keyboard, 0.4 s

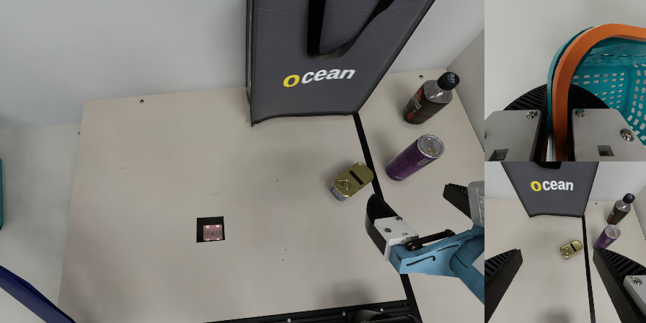R 232 380 101, -9 65 75, 99 -2 13, 95. L -820 700 51, -32 91 26, -31 -36 88, 16. Camera 699, -1 92 38, 100 1 0

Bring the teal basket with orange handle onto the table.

L> a6 r47 w8 x16
